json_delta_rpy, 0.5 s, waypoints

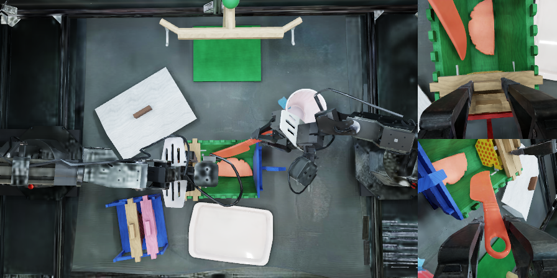R 55 -98 150, -10 75 -66, 36 64 68, 21. L -18 54 111, 0 -43 -90, -100 0 0, 33. Camera 5 0 900, 7 2 -100, -1 -100 -2

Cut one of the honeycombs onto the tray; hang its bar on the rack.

{"right": {"position": {"x": -0.2, "y": 10.4, "z": -8.5}, "rotation": {"roll": 0.5, "pitch": 0.1, "yaw": -0.3}, "grip": 0.00}, "left": {"position": {"x": -0.5, "y": 0.1, "z": -0.1}, "rotation": {"roll": 0.2, "pitch": 0.0, "yaw": 0.6}, "grip": 0.00}}
